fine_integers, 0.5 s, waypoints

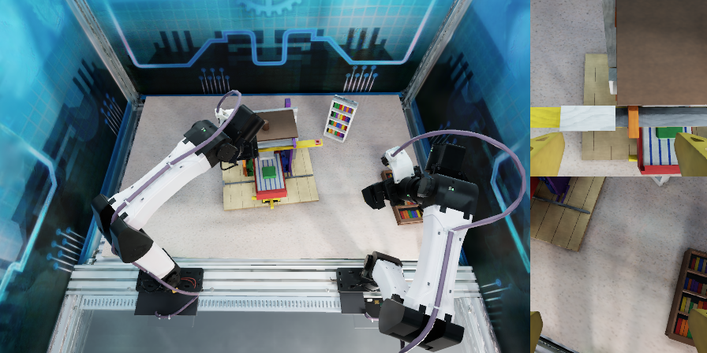R 199 -304 253, 53 24 -81, 42 -91 0, 92. L 315 92 266, 59 2 -81, 11 -99 5, 71. Camera -152 -7 942, 48 2 -88, 0 -100 -2
19902,-30361,25348,-28082,-6160,-9009,9192,31481,9243,26608,29685,1866,9679,7080

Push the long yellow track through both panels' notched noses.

19902,-30352,25347,-28080,-6167,-9008,9296,30928,10205,25941,30310,1740,9417,7196
